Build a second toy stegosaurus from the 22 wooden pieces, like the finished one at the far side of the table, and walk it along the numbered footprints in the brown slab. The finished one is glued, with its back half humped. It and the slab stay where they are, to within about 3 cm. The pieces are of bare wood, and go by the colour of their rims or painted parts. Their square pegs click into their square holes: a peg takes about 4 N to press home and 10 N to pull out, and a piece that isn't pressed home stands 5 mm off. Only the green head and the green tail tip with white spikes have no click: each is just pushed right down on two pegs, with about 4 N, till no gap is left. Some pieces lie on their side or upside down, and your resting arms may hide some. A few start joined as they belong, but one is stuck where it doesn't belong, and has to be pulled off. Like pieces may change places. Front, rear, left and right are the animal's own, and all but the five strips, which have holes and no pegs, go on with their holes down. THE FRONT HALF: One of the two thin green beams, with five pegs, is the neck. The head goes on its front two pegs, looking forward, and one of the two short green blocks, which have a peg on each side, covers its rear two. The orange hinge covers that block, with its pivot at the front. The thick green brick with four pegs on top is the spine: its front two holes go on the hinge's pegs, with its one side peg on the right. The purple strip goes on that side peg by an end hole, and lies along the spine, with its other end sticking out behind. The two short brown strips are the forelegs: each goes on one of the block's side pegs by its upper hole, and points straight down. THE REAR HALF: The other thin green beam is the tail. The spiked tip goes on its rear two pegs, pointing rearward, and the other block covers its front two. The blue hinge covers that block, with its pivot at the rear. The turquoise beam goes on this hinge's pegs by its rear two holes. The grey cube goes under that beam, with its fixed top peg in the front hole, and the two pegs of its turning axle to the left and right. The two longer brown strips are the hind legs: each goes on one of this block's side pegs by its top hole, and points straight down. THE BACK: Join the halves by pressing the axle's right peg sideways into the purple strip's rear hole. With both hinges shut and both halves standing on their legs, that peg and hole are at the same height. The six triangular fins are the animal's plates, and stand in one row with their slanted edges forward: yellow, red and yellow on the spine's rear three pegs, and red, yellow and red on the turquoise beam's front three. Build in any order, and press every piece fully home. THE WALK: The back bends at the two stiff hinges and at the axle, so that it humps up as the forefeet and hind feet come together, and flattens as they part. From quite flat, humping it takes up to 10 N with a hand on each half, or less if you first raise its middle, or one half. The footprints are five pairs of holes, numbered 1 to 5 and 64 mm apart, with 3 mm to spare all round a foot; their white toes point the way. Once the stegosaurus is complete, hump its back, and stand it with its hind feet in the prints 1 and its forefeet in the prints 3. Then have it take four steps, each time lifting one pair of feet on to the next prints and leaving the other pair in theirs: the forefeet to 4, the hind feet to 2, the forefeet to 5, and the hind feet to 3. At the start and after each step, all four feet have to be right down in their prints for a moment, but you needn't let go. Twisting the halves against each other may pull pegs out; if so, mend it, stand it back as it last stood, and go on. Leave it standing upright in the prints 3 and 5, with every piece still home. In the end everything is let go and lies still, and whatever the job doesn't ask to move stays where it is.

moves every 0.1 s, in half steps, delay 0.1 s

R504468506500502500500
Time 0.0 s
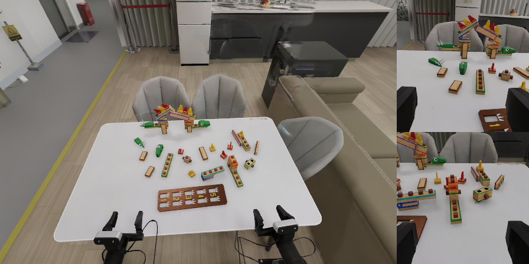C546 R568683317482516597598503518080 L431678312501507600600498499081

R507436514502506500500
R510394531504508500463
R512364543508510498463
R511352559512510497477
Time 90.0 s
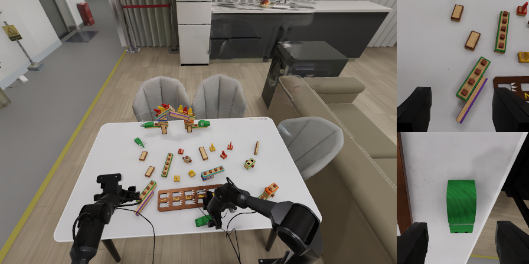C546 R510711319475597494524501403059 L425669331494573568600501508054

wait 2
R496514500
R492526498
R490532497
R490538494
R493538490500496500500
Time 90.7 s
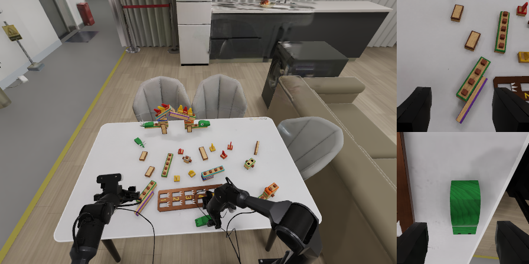C546 R509713320475597496524502403059 L425669331494573568600501508054

R495532490
R495530490
R495530490
R495532488
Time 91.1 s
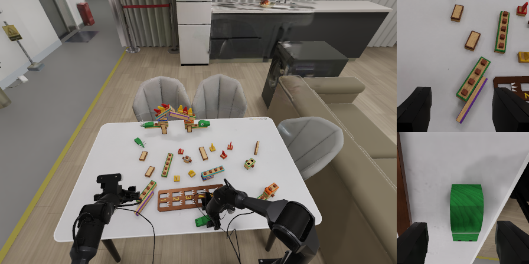C546 R508716320475597496525503403059 L425669331494573568600501508054

R495532490
R497526490
R499520490
R501516490
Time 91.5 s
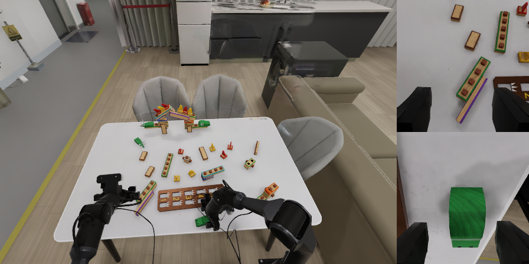C546 R507718320475597496525503403059 L425669331494573568600501508054

R501516488
R501516488
R500512492
R498506496
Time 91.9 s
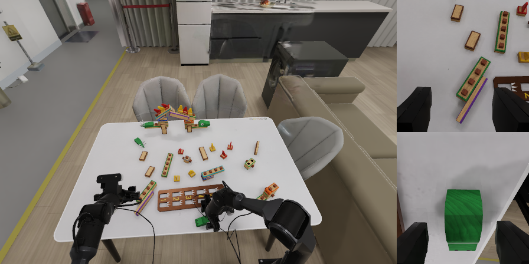C546 R508719318475597495526502403059 L425669331494573568600501508054

hold
hold
hold
hold
R500500500500500500460
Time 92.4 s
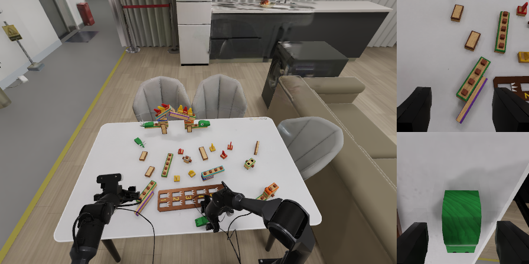C546 R507720318475597495526501403059 L425669331494573568600501508054

R500500500500500500460
R502490500500500500460 L513492525502504502500
R502480500500500498470 L524482549506510504500
R514470509500498498470 L541486566510514504527
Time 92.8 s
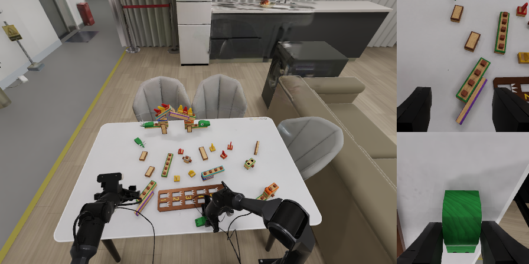C546 R507720318475597495526501403031 L426668334494573568600502506054

R523460521502496498470 L551494571512516503527
R530454532 L556502571512518501514
R546456544506492498490 L563504567512518501500
R559460551506490498490 L569502562514518501500
